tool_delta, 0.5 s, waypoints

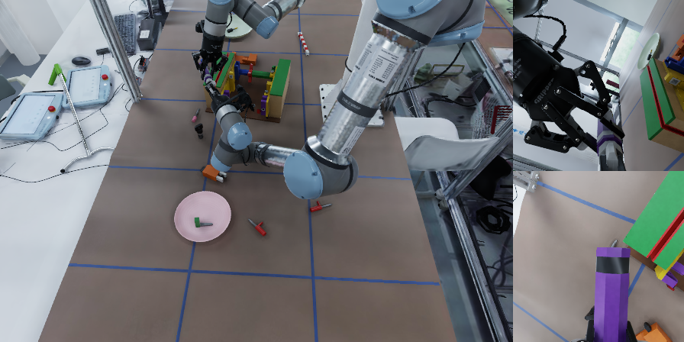R -193 784 1005, -26 95 -15, 90 30 32, 31. L -174 782 944, -40 9 91, 39 92 8, 11. Camera 1026, 0 82 58, 100 0 0

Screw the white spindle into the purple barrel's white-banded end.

R500499500498500500469 L501497502505501599489
